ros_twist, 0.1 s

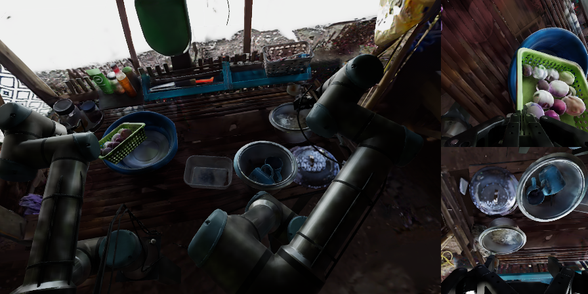R 372 -365 414, 46 0 -89, -1 100 0, 88. L 307 403 299, 18 -26 -95, 84 -46 28, 4. Camera -175 -25 1037, 55 -2 -83, -6 -100 -2

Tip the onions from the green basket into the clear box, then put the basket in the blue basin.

right_twist: {linear: {x: 0.000, y: 0.000, z: 0.000}, angular: {x: 0.00, y: 0.00, z: 0.00}}
right_gripper: {position: 0.088}
left_twist: {linear: {x: -0.112, y: -0.208, z: -0.027}, angular: {x: -0.05, y: 0.08, z: -0.77}}
left_gripper: {position: 0.000}
